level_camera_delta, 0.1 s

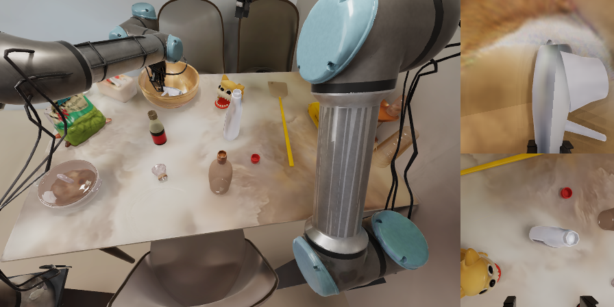R 55 263 691, -10 96 -27, -35 -29 -89, 55. L -263 627 797, 0 100 0, -15 0 -99, 20. Camera 661, 6 81 58, 100 -8 0

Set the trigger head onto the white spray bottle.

R500500500500500500501 L503475498501500500480
